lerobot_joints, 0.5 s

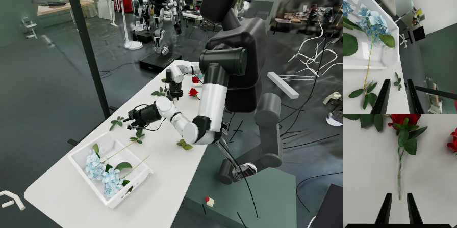R joints -49 -18 38 -78 -20 91 8, 359 -99 92, 10 -13 -99, -78 -63 0, 31. L joints -6 40 -18 -116 -29 62 -54, 389 369 217, 77 42 -48, 58 -14 81, 31. Camera -157 845 880, 38 -65 -66, -87 -50 -1
{"right_j1.pos": -49.1, "right_j2.pos": -17.7, "right_j3.pos": 38.0, "right_j4.pos": -78.1, "right_j5.pos": -19.6, "right_j6.pos": 90.8, "right_j7.pos": 8.0, "right_grip.pos": 35, "left_j1.pos": -6.3, "left_j2.pos": 40.2, "left_j3.pos": -17.5, "left_j4.pos": -116.1, "left_j5.pos": -28.7, "left_j6.pos": 62.2, "left_j7.pos": -54.4, "left_grip.pos": 36}

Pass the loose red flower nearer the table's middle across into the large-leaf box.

{"right_j1.pos": -50.0, "right_j2.pos": -15.5, "right_j3.pos": 38.6, "right_j4.pos": -68.8, "right_j5.pos": -18.9, "right_j6.pos": 83.4, "right_j7.pos": 6.6, "right_grip.pos": 37, "left_j1.pos": -6.3, "left_j2.pos": 40.2, "left_j3.pos": -17.5, "left_j4.pos": -116.1, "left_j5.pos": -28.7, "left_j6.pos": 62.2, "left_j7.pos": -54.4, "left_grip.pos": 37}
